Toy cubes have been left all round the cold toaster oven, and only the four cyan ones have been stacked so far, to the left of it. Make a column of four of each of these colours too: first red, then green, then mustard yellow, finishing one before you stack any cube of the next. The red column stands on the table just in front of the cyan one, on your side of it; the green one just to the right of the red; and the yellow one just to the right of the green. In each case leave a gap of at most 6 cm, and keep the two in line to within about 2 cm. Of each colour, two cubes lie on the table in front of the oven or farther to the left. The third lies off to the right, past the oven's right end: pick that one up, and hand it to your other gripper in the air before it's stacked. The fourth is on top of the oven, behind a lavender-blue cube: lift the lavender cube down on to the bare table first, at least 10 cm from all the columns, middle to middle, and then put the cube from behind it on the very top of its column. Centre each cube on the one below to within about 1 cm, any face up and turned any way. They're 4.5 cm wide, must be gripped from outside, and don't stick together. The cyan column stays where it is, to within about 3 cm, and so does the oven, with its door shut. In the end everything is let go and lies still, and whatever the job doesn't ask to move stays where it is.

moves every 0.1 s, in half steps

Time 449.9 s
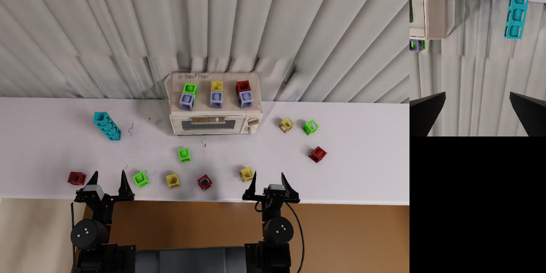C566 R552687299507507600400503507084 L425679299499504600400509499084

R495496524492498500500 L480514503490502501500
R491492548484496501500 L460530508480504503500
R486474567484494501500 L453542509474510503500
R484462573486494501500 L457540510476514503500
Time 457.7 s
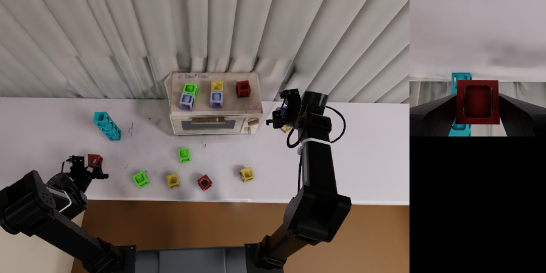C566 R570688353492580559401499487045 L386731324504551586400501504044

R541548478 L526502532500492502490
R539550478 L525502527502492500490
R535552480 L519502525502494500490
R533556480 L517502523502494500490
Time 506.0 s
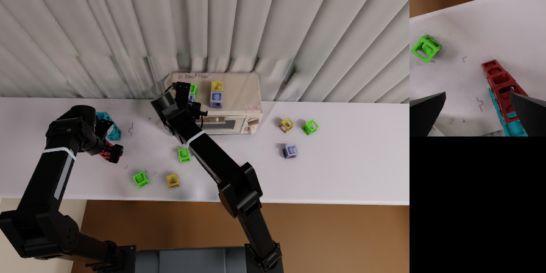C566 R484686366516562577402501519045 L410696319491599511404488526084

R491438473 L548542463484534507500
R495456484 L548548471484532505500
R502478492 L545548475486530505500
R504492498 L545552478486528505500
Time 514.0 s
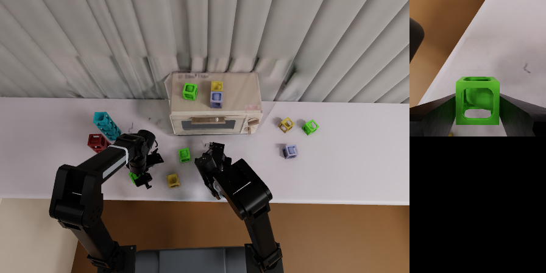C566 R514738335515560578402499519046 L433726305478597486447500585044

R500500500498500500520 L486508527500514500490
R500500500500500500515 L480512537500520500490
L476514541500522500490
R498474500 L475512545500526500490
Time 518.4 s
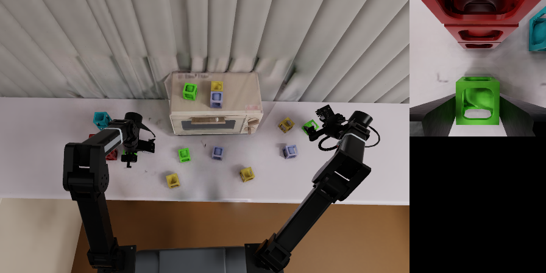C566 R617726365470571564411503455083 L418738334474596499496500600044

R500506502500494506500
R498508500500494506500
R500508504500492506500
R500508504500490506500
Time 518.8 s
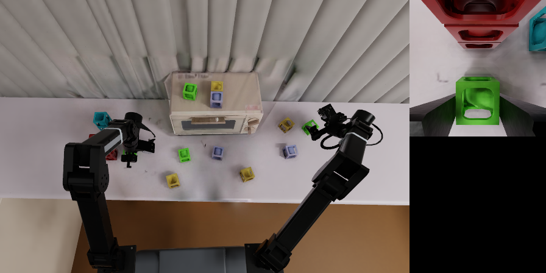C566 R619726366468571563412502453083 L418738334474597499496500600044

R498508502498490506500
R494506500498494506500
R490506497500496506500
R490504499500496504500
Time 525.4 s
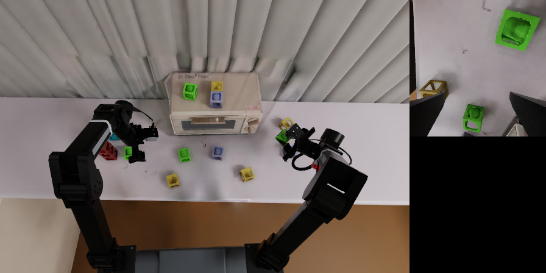C566 R578720346452559564427514433045 L439718328526595485475521594084

R431482476516484499490 L539482488492484471500
R431484476516484499490 L539480488494484472500
R429486476514484499490 L541482488493484474500
R427484476516484499490 L541480488491486473500
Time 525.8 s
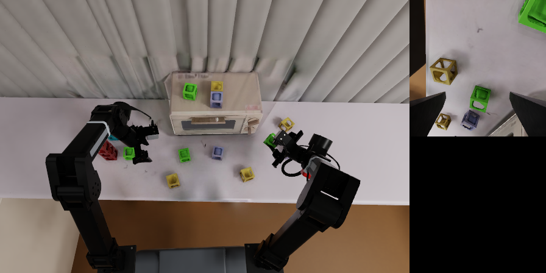C566 R567718341447555564433520428045 L445715326540590484470529591084

R427482478516484501490 L541480490492486471500
R429484478516484501490 L541480488492484471500
R429484478516484501490 L543480486493484474500
R427486478516484501490 L543478490493484474500
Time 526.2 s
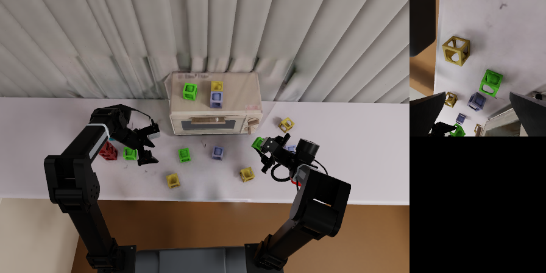C566 R553715336441550563442528424045 L452712324556581484468539586084

R427486480516484501490 L542478492493486474500
R427484480514486499490 L544480492494486472500
R427484482514486499490 L542480492495486474500
R429486482514486499490 L540482494495486476500
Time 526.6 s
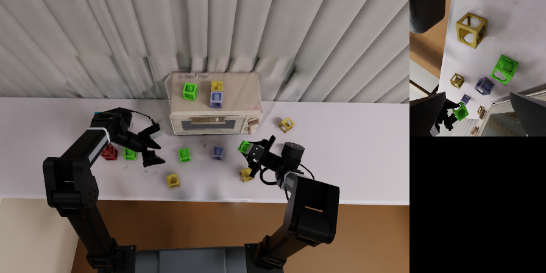C566 R538713332435545561450535421045 L459708322570571487467548581084

R431490484514488499490 L538484498495488476500
R431488484514490499490 L536486498495488478500
R429488486512490501490 L532488498495488478500
R431488488512490501490 L530488500497490478500
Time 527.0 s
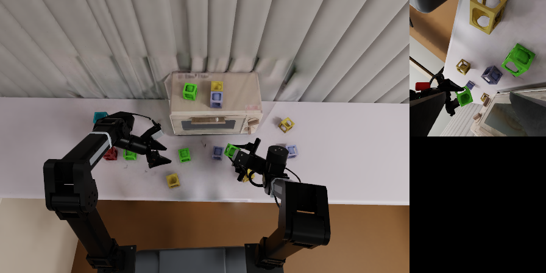C566 R523711328428540557459543419045 L466706320580559490468556576084

R431488488512492499490 L526490499497490480500
R431488488512492499490 L526490499497490480500
R430488490510492501490 L524492501497490480500
R432490490510492501490 L522494503497490480500
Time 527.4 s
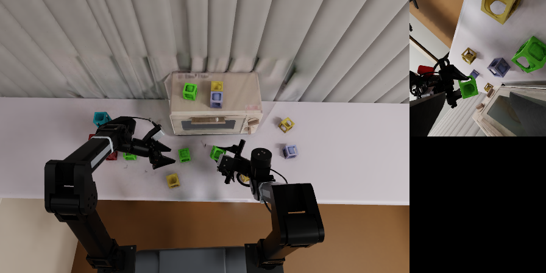C566 R510710325425537555465549420045 L470705320586550494470562573084

R436492490510494501490 L520494503497490482500
R442494493510494501490 L520494503499492482500
R452494495508494498490 L518496505499492484500
R458494498508494498490 L516496505499492484500
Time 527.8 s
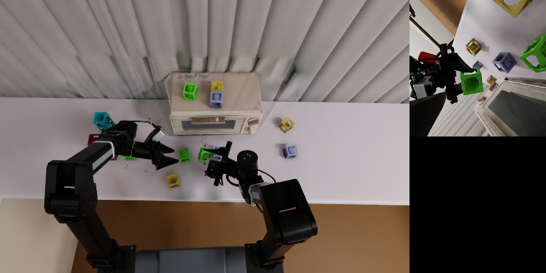C566 R498709323421534552471553421045 L473704319591541497472567569084

R462494500510494501490 L514496505499492486500
R466496498510494501490 L514496505501494486500
R472494500510494499490 L512498505501494488500
R476494501510496499490 L510498505501496490500
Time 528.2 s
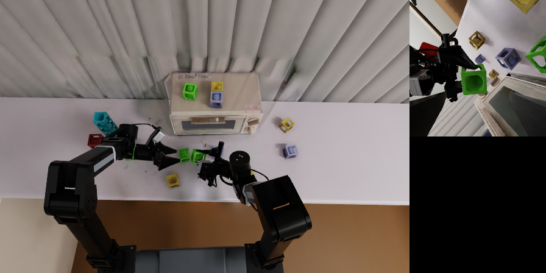C566 R491708322419532549476558422045 L475704319594533501475571566084

R486496503506498500490 L506496504502498494500
R488498501506498500490 L506496502502498494500
R486496503506496500490 L506498500
R488496501506496500490 L506498502
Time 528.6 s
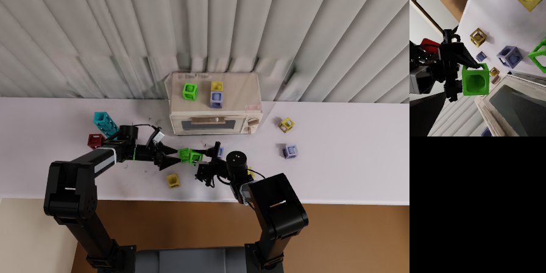C566 R489708321417531547478560423045 L476704320595531502475572565084

R488496501506496500490 L504498502
R486496499506496498490
R486496499506494498490
R488498499506494500490
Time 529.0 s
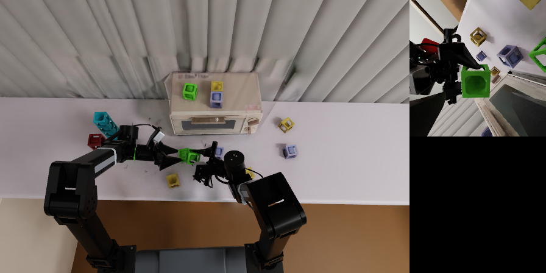C566 R486708321416530546481563425045 L476704320595530503476571566084

R492500500
R494498500
R498496502
hold
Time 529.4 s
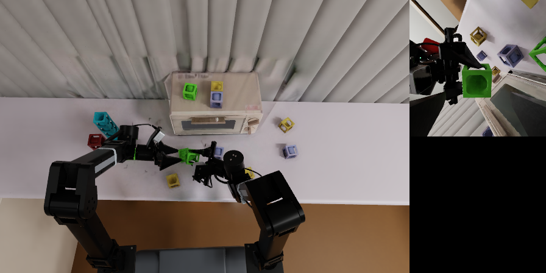C566 R485708321415529545482564425045 L476704320595530503476571566084

hold
hold
L516506501
L530512500
L536512502
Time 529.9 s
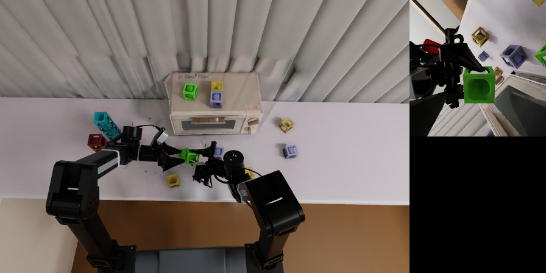C566 R485708321415529545482564425045 L479705319596529502477571567084

L532514506
L526516507498496502500
L522516507
L512512507
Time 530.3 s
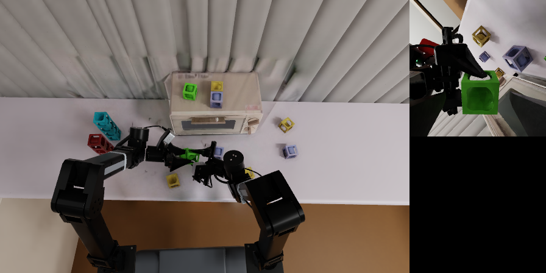C566 R485708321415529545482564425045 L485706319596528502478571567084

L512510507
L512512507
L510512505
L508512504
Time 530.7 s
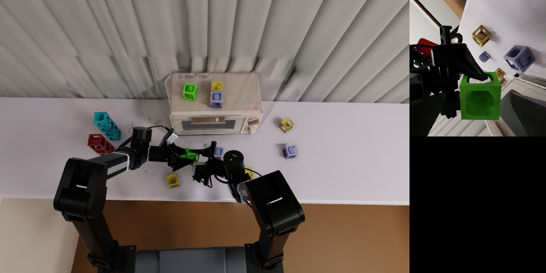C566 R485708321415529545482564425045 L487707320596528502478571567084

L510512505
L510512505498498502460
L510512507500498502460
L504510506500496504460
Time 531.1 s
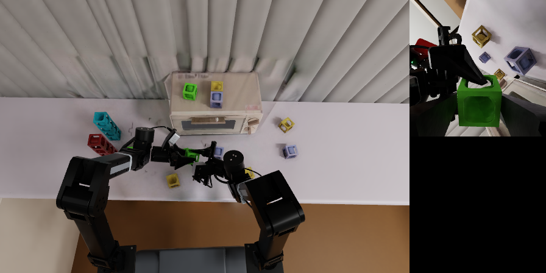C566 R485708321415528545482564425045 L489708320596528502478572566048

L502506506500496504474
L502504502500498502481
L502504504500498502481
L502504504500498502481
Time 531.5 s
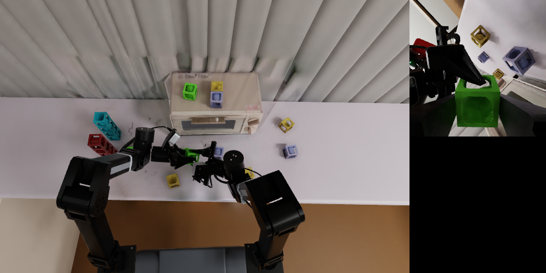C566 R485708321415528545482564425045 L489708320596528502477572566044

L502504504
L500504502
L500504502
L500504502
L500504502
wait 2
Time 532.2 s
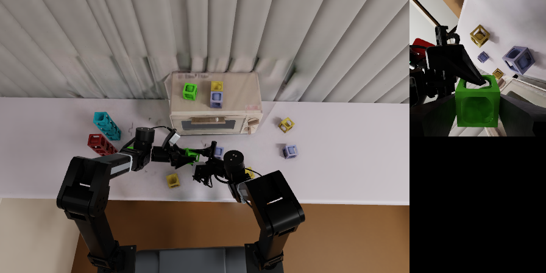C566 R486708322415529545482564425045 L489708320596528503477571566044

R498500498500500500520
R498500498500500500520
R500498498500500500515
R504500502 L498494498
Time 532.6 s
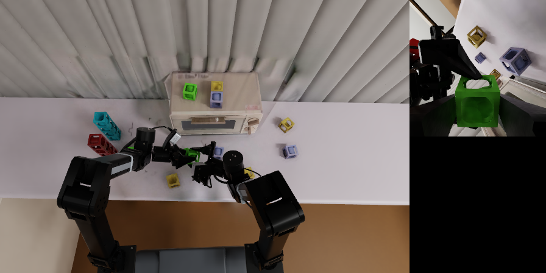C566 R485707321415528545482564426063 L490709320595531504475571566044

R504502502 L498494498
R502502500 L498494498
L500496498
R523496489
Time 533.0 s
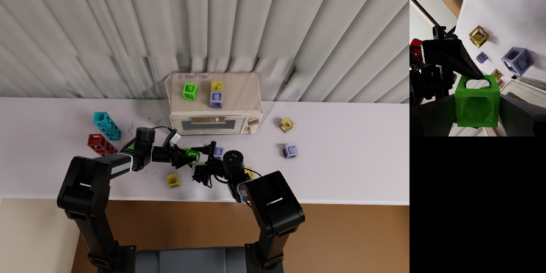C566 R486707321415529545482564425063 L490709320596529503476572565044

R543490480
R549486475
R546486473500500500500
R533480492494510502521 L478506501505508510490
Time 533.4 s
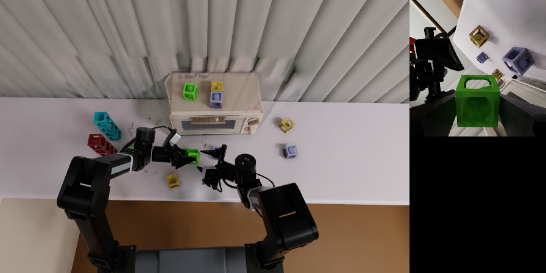C566 R494705317416528546480564425063 L490708320596529503476572566044

R524476509488520503521 L456510502511514521490
R518470531482530505512 L436518500512516531490
R518468541478536507500 L430528496512518537490
R514464545478538507500 L428528498512522539490
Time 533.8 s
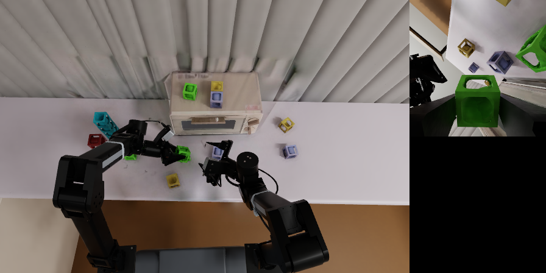C566 R498698322425531558465555424083 L478710323589546498471560575044

R514466543476538507500 L428526498512524539490
R514466545476536507500 L428522496512524537490
R514468545476536507500 L428520496512522537490
R514466545478538507500 L428520498512522537490
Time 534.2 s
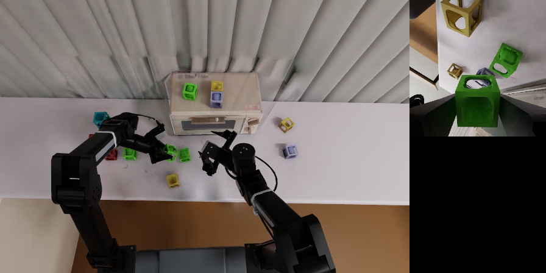C566 R500692330437537569446543427083 L465713325576565493470545584044

R514466545478538507500 L430518502512522539490
R515464547477538509500 L430518502510522539490
R515464547477538509500 L428516502510522539490
R515464549478538507500 L426516502508522537490
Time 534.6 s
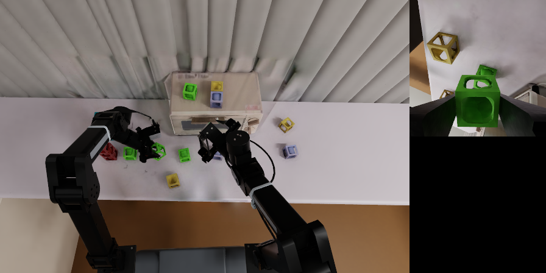C566 R502685338450544575430532436083 L454715327560579491472532591044

R515468549478536507500 L424516504508522537490
R517470549478536507500 L424516506508522537490
R517472549478538507500 L424514506508520538490
R515476549478538507500 L426514506508520537490
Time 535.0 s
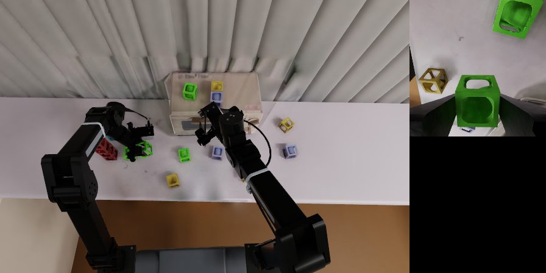C566 R505679349467554578415519451083 L438717330537593492479517596044

R515480547478536507500 L428514506508518535490
R516484545478536507500 L434512506506516530490
R516486545478536507500 L439510509506516528490
R514492541478534507500 L448510507507514524490
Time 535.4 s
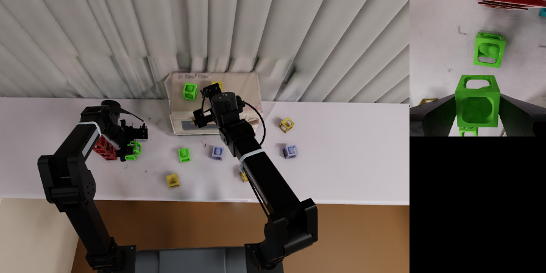C566 R507675358481563575405509469083 L427719333519598495487507599044

R514498535480532505500 L454512505505512522490
R512500529482530505500 L460514504505512522490
R512500529484528503500 L464514504505510522490
R511500525486526503500 L474516501503508518490
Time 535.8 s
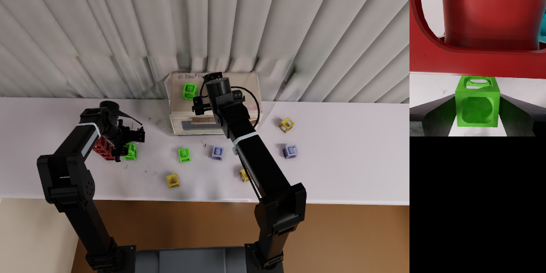C566 R509675364491571570401503485083 L420722334506600499493502600044

R511502521488524501500 L482516501503508516490
R507502512492516500500 L488510499501504510490
R505502512494512500500 L494510498500502506490
R505500514494512502500 L498512496
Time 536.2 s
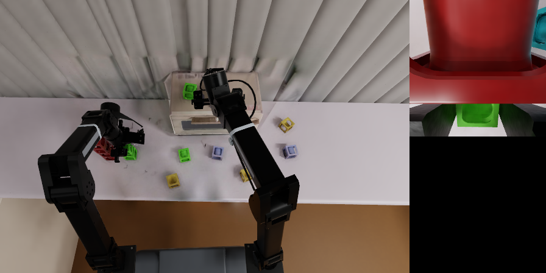C566 R509676366496575566400501494083 L418723335502600501496500600044

R505500512496510500500 L498512494
R507502510494512500500 L498514494
R507502514494512500500 L498516494
R507502514494514500500 L498516494
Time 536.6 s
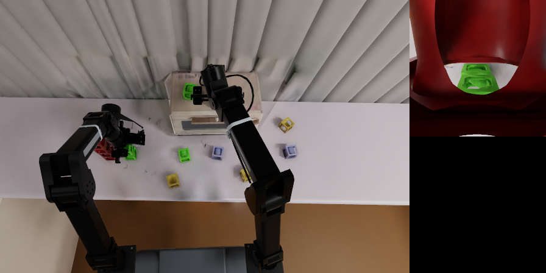C566 R509676368499578563400499500083 L418725335502600501496499600044

R509504513494512500500 L498514494
R510502507496508498500 L498510494
R508502504 L498506494
R506500504 L498504494
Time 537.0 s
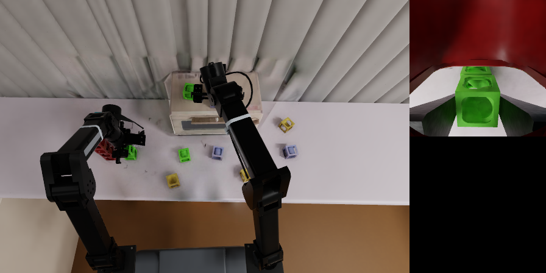C566 R510676369501580560400498504083 L418727335502600501496499600044

R504498504 L498504494
R504498504 L498504494
R504498504 L498504494
R502500504 L500502494
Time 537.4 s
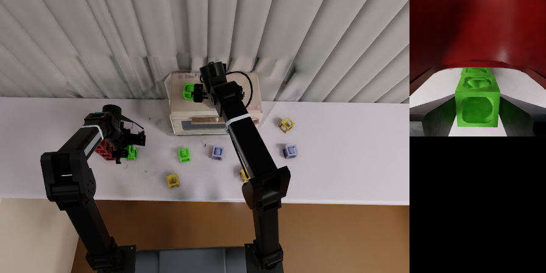C566 R510676369502580560400499505083 L418727335501600500496500600044

L500502494
hold
hold
hold
hold
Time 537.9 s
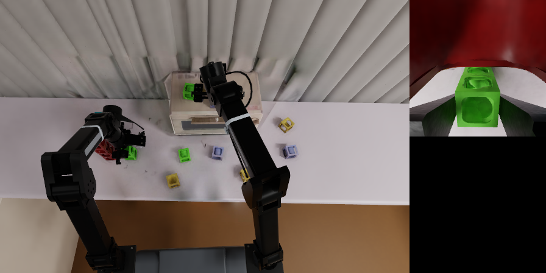C566 R511676370503580560400499505083 L418727334501600500496500600044

R500518500 L500500500500500500520
R500538500 L500500500500500500520
R500548500 L500500500500500500516
R498540502
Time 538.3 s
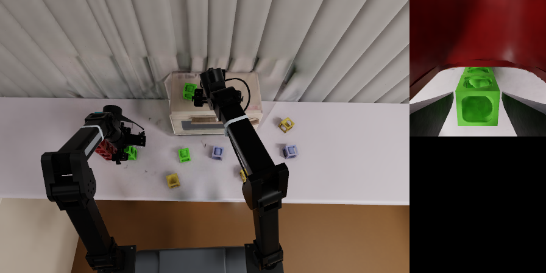C566 R511683369503580559400500505083 L418727334501600499496501600063

R498526502504500500460 L500476500
R498520502504500500460 L500450502
R500508502502500500460 L504442502504494498500
R500500500502500502474 L506448500504488496500
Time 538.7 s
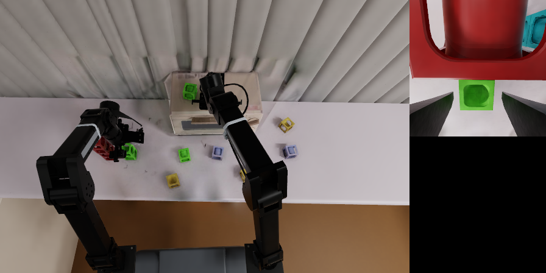C566 R510688370503580560400500505045 L418721334501600500495500600063

R500498500502500502481 L528464496506476492521
R500498500500500500481 L550470497511466489521
R502498498500500500481 L566476498515460487512
L568482502515456487500
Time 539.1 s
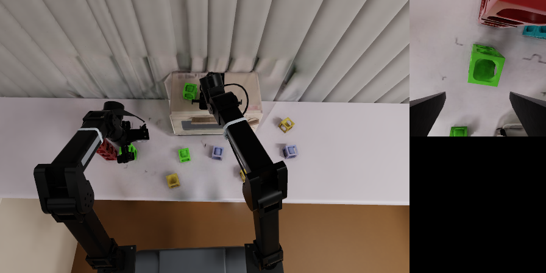C566 R510688370503579561400500505045 L427715332505600506474496597084

R501482490 L566488502515454487500
R499464482 L566492504517454487500
R499450476 L564494504519454487500
R497444474 L564494506519454485500
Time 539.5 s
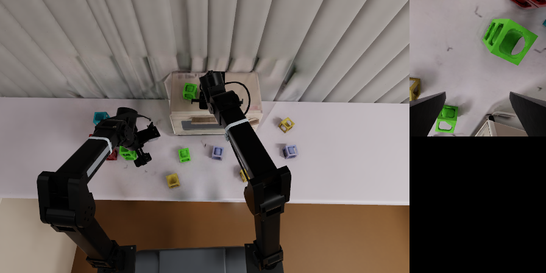C566 R510682367503579561400500505045 L439715330508599515449491586084

R499466482 L562496507517454487500
R500486492 L561498511517454487500
L557500511517454489500
L553500513519454489500
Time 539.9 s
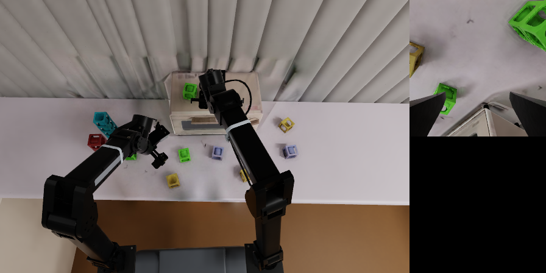C566 R510679365503579561400500505045 L450717329510597524428490569084

L549500515519452489500
L547502517519452489500
L543502518517452491500
L541502518517452491500
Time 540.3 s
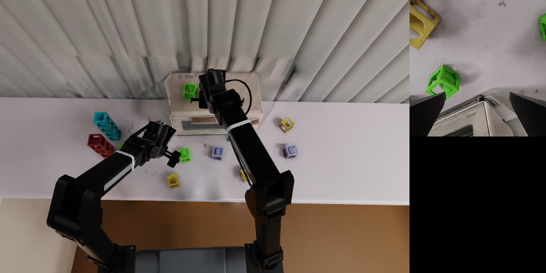C566 R510679365503579561400500505045 L459718330506594534412490546084

L535504518517452491500
L533504518517452489500
L529504520517452489500
L527504522515454491500
